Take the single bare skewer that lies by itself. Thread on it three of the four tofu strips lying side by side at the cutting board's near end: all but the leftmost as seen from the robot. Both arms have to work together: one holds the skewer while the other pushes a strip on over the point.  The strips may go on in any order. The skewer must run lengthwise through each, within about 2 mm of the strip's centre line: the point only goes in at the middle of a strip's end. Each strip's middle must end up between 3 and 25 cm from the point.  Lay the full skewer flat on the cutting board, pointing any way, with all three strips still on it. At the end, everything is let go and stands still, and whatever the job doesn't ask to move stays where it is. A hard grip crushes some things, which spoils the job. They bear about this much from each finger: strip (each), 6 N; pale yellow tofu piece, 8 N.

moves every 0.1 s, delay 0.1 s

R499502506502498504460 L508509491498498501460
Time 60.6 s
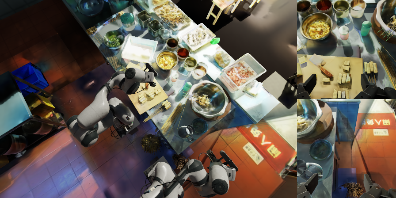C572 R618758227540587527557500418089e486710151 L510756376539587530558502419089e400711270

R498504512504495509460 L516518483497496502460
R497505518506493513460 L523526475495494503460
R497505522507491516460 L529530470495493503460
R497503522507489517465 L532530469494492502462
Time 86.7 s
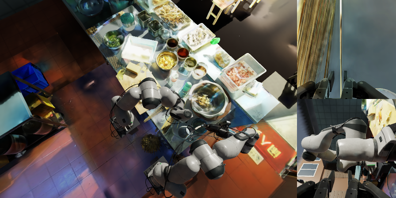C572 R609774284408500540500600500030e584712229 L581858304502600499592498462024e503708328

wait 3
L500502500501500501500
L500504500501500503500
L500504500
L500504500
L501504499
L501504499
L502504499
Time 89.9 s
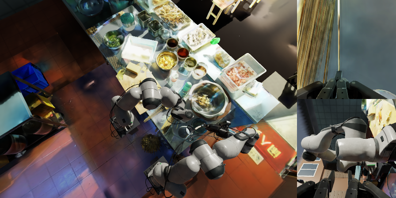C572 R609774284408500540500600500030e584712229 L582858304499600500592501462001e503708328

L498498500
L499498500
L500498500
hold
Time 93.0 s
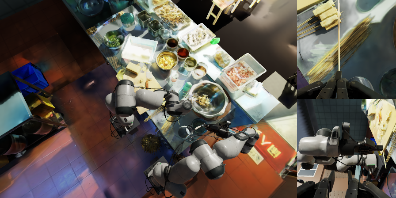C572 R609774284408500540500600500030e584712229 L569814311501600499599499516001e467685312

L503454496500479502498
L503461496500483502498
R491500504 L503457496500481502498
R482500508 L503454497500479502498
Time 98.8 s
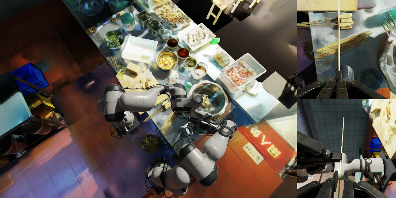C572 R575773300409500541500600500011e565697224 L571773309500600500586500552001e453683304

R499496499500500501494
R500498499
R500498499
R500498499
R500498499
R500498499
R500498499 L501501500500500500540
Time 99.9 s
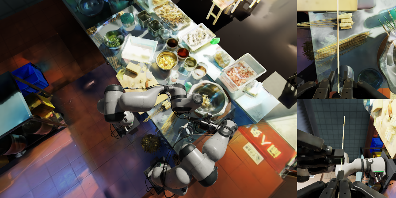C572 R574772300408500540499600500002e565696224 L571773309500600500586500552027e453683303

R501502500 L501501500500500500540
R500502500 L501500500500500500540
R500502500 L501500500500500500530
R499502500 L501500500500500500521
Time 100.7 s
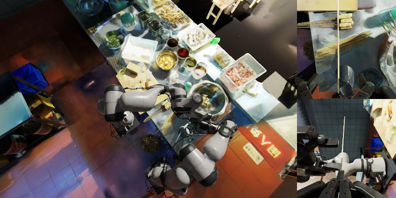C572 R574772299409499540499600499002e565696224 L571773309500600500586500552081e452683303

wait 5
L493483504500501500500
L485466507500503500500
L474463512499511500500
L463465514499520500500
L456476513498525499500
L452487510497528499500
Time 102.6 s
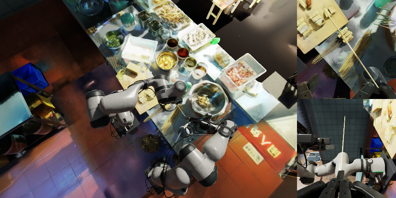C572 R574772299409500541499600500002e565696224 L545764326500600500599500489081e429686296

L453507506495531499500
L454509508496531499500
L455513510497531499500
L456515511497531499500
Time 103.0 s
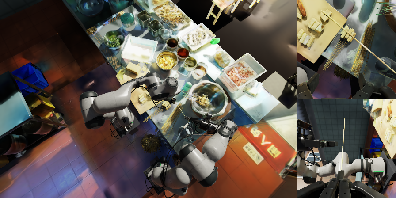C572 R574772299409500541499600500002e565696224 L534766330500600497593499462081e420688296

L458518510497531499500
L460520510497531498500
L463522510497532498500
L466524511497532498500
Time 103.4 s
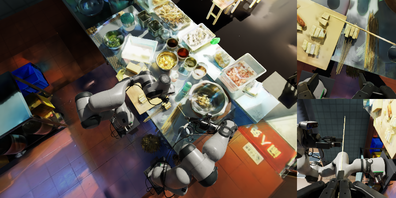C572 R574772299409500541499600500002e565696224 L523771336498600496579499438081e413691297

L469525511497532497500
L471526511497531497500
L472527511497531497500
L473527510497531497500
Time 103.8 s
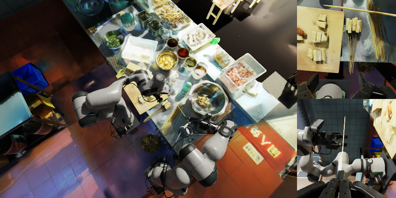C572 R574772299409500541499600500002e565696224 L514778342497600495558498419081e408693298

L473527510497532496500
L473526510497532496500
L473526510497532496500
L474526509496531496500
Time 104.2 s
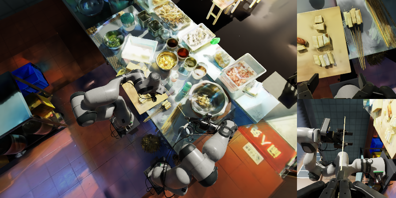C572 R574772299409500541499600500002e565696224 L506786348495600494533496406081e404695300

L475527508496531496500
L477529508496531497500
L479531506497532497500
L481533505497532497500
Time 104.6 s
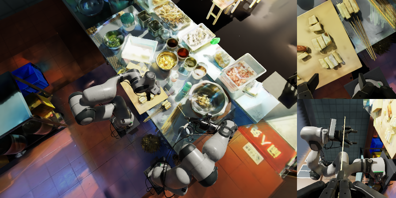C572 R574772299409500541499600500002e565696224 L499794354494600494505494400081e400697302

L484536502496532497500
L487537501496531497500
L490539499496531497500
L493541498496531498500
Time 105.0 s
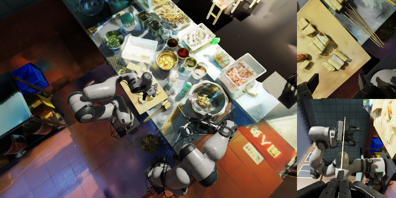C572 R574772299409500541499600500002e565696224 L493804357494600495476493403081e399698304

L496543496496531499500
L498544495496531499500e515488531
L498545494496531500500e521486534
L499545494496531500500
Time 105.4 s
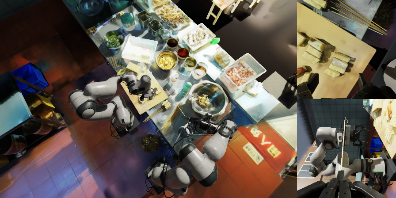C572 R574772299409500541499600500002e565696224 L492816358495600495449493414081e402696309

L498545495496530500500
L498545496496528501500
L497534497497521502500
L496531498498513502500
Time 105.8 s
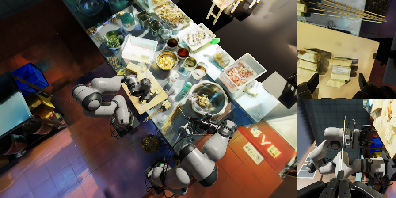C572 R574772299409500541499600500002e565696224 L492828357495600495428493431081e409691317

L496528499498508502500
L496527499498505502500
L495525498498503502500
L495522499499503502500e531493518
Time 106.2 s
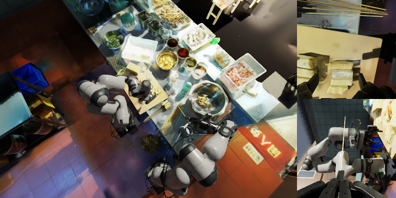C572 R574772299409500541499600500002e565696224 L492835357494600495424492436081e420687322

L496518499499502502500e525495516
L496515499
L497513499
L498512500
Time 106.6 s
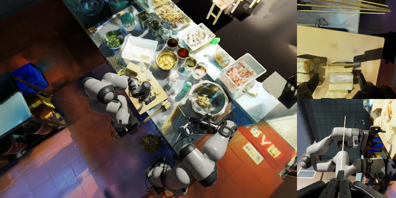C572 R574772299409500541499600500002e565696224 L492840357493600495423491437081e427686325

L498512501
L498509501
L497507501
L498504501
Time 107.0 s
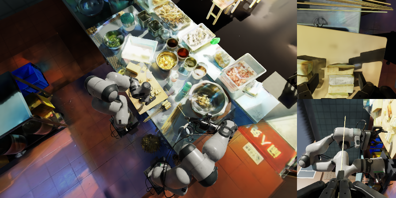C572 R574772299409500541499600500002e565696224 L491842357493600495422492438081e432685327

L499502501
hold
hold
hold
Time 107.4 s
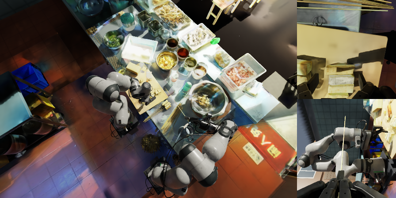C572 R574772299409500541499600500002e565696224 L491843357493600495422491438081e433685327

hold
hold
hold
hold
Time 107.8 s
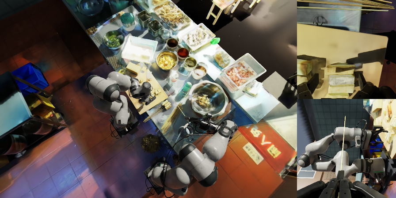C572 R574772299409500541499600500002e565696224 L491843357493600495423491437081e434685328

hold
hold
hold
L498506499
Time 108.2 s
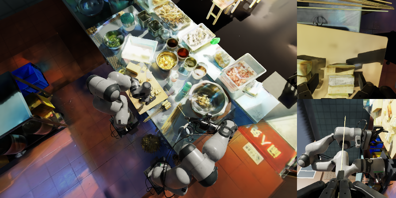C572 R574772299409500541499600500002e565696224 L491843357492600494423490437081e434685328

L498512499
L498516500
L499517501
L499516502
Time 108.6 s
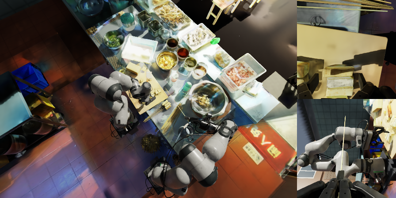C572 R574772299409500541499600500002e565696224 L491845357492599493423489437081e438684329

L499515502
L500514502
L500513503
L500512503
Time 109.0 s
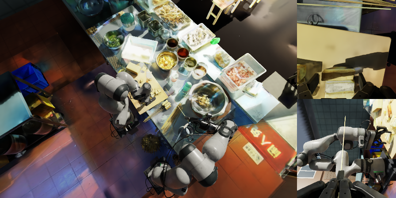C572 R574772299409500541499600500002e565696224 L491849356492599492423489437081e448684329

L499509503
L499506503
L499504502
L500502502
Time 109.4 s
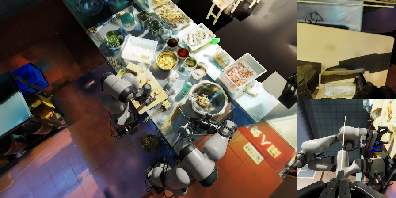C572 R574772299409500541499600500002e565696224 L491851357491599493423488438081e455684329

hold
hold
hold
hold
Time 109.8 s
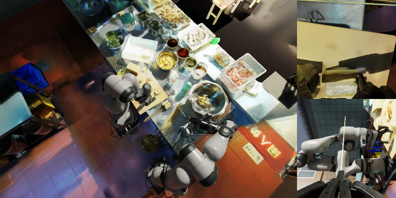C572 R574772299409500541499600500002e565696224 L491852357491599494423490438081e456685328

L499501497
L499501497
L499500498
hold
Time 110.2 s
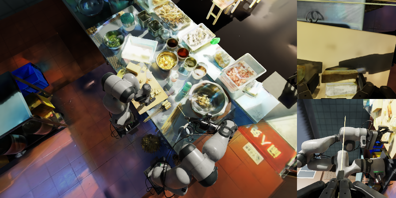C572 R574772299409500541499600500002e565696224 L491852357492600494422490438081e456685328

hold
hold
L500499500500501499488
L501499500500501499488
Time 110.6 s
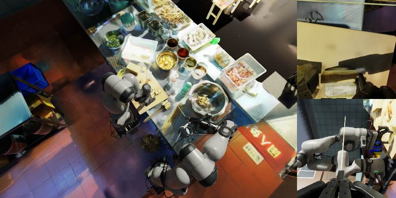C572 R574772299409500541499600500002e565696224 L491852357492600494423490438080e456685328

L501499499500501499491
L502499498
L502499498
L503499498e500500499
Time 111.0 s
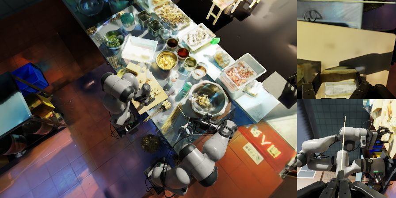C572 R574772299409500541499600500002e565696224 L490852357492600495421490439070e456685329

L503499498e501500498
L502500498
hold
hold
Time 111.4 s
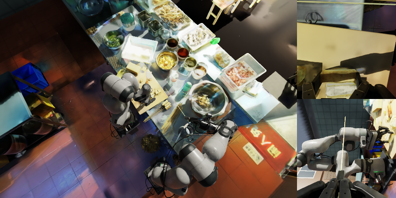C572 R574772299409500541499600500002e565696224 L491852357493600495421491439070e455685329

hold
hold
hold
hold
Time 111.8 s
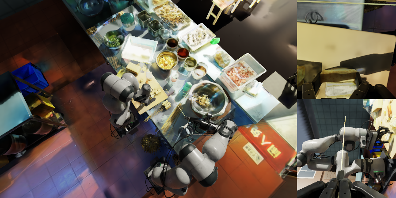C572 R574772299409500541499600500002e565696224 L491852357493600494422491438070e455685329

hold
hold
hold
hold
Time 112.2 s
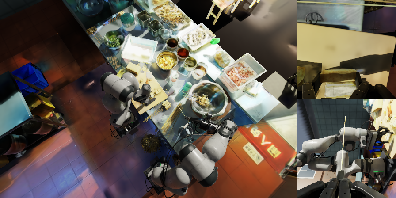C572 R574772299409500541499600500002e565696224 L491852357493600494422491438070e455685329

hold
L499485501
L500470501500499501500
L500458502e384509498
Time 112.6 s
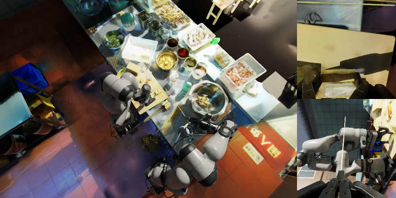C572 R574772299409500541499600500002e565696224 L490851356491599494421490439070e451685330

L507445508500489497500
L510439510500482495500
L509451506500484495500
L508452506501483497500
